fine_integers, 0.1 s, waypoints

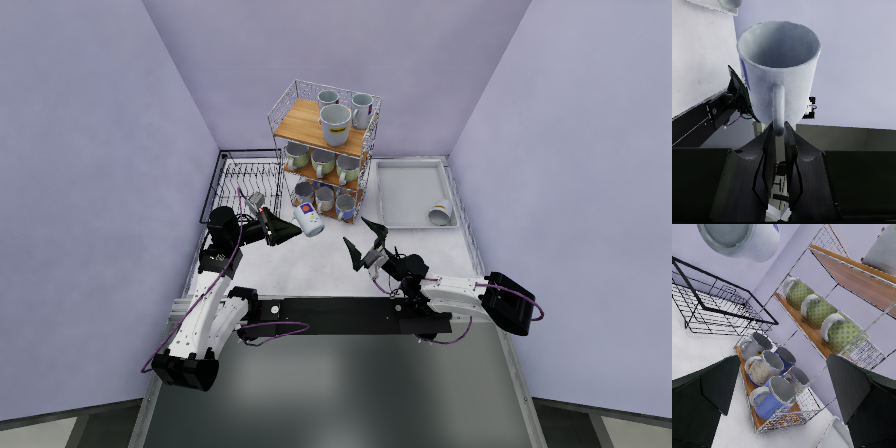R 191 -63 255, 54 77 34, 48 -61 63, 91. L 165 114 328, 42 -90 -13, -4 -16 99, 8. Camera -181 -1 956, 50 0 -87, -1 -100 -1
19114,-6250,25535,-11234,-12851,-24141,9075,16487,11397,32752,16945,2917,4050,803

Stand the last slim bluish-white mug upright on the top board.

20965,-8215,23767,-13150,-11837,-23496,9124,17456,11936,34115,17258,2630,5297,0
